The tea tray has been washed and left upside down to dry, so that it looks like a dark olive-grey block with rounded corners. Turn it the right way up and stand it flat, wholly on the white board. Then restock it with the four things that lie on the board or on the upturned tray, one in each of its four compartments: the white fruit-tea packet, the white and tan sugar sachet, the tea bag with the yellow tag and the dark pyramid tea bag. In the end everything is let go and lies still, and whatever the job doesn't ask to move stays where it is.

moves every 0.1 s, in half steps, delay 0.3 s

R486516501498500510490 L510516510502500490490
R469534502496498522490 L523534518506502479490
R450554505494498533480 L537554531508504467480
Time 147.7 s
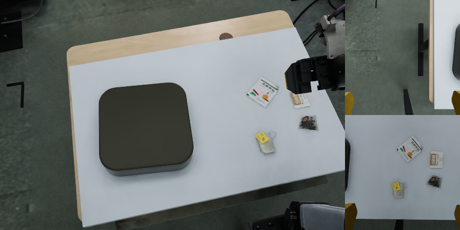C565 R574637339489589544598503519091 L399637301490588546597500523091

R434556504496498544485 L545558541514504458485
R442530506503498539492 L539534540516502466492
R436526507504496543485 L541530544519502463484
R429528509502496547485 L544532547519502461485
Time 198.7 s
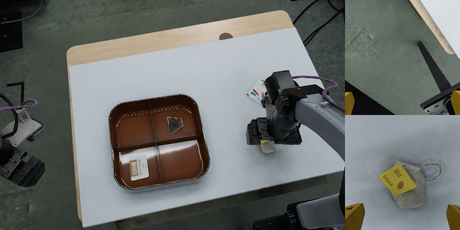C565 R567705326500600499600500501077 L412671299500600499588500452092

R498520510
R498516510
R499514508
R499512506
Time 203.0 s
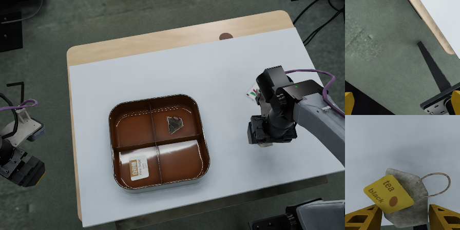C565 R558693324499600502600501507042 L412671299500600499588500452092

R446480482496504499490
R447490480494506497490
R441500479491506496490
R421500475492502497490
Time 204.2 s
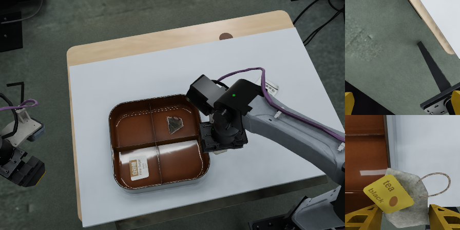C565 R525685315499600501599501516042 L412671299500600499588500452092

R438518485495500495490
R450538487495502495490
R452556487495502495490
R450562487497500495490
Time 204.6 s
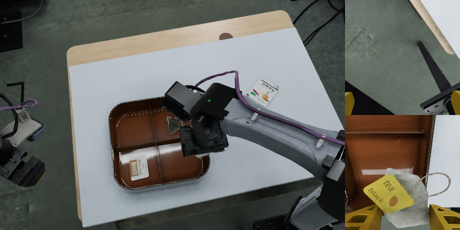C565 R513685313498600501598502518042 L412671299500600499588500452092

R454578494
R467588502
R480576507
R491582502
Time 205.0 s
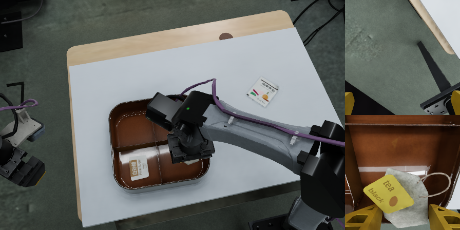C565 R508691311501600499598499519042 L412671299500600499588500452092

R491582502
R494578501
R496572499
R494554499498502498514
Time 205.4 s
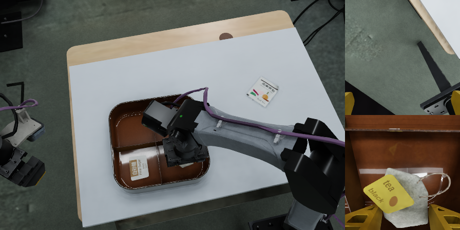C565 R507699312499600500598501518042 L412671299500600499588500452092

R496542499498502498514
R498534498498502498511
R501530496
R503510494
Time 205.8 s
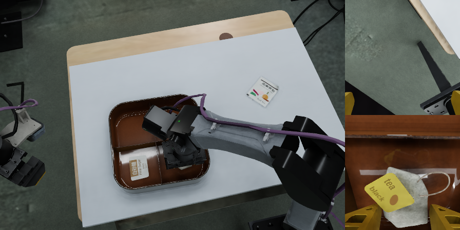C565 R506704312499600500598501518054 L412671299500600499588500452092

R503490494
R503454494
R503418494
R521408510498512498500
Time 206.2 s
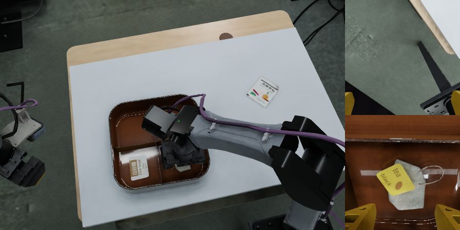C565 R506704312499600500598501518054 L412671299500600499588500452092

R545414522496522497500
R571450535495526493500
R583482548494530491500
R582500550493528493500
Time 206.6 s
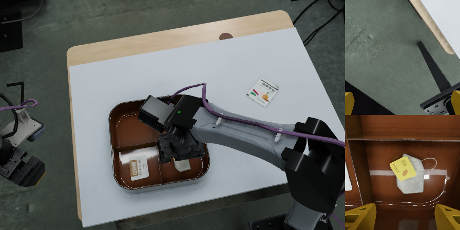C565 R505690314497600502599503516054 L412671299500600499588500452092

R559504535495518495500
R557504535496516497508
R560506537496514497508
R569508545496516497505
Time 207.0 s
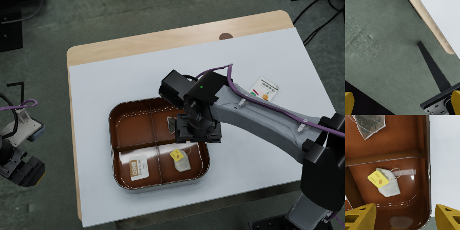C565 R518687325499600501600501497056 L412671299500600499588500452092

R559508535496512497500
R557508533496512497507
R558508537496512497507
R567508547496516497500
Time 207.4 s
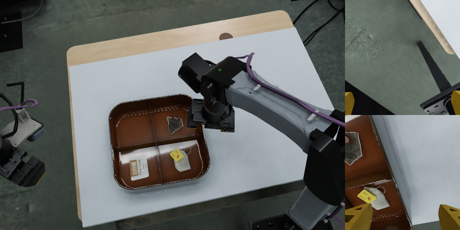C565 R526687333499600501599501486062 L412671299500600499588500452092

R556508541496514497500
R551508542496512497507
R551512546496512497507
R559518556494516497500
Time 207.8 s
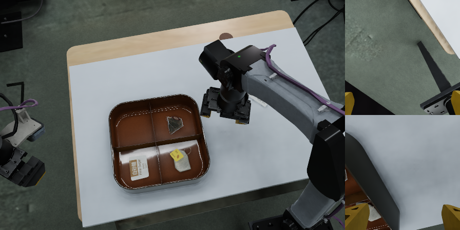C565 R537686340499600501597501475069 L412671299500600499588500452092

R553522544492514497500
R551524544492512497507
R553522544492512497507
R561520556492516499500
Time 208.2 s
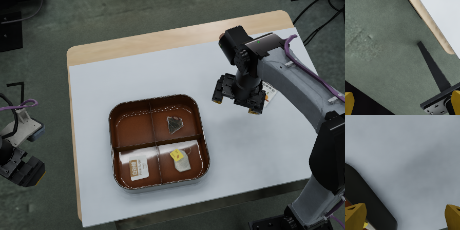C565 R545685348499600503594502466074 L412671299500600499588500452092

R553522544492514499500
R551524542490514498508
R551524542490514498508
R558524551490516498500
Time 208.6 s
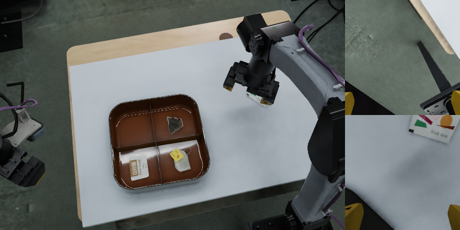C565 R555685357499600503589502455082 L412671299500600499588500452092

R552526540492514499500
R549544533490516498506
R541558530490514500506
R541566534490516500500
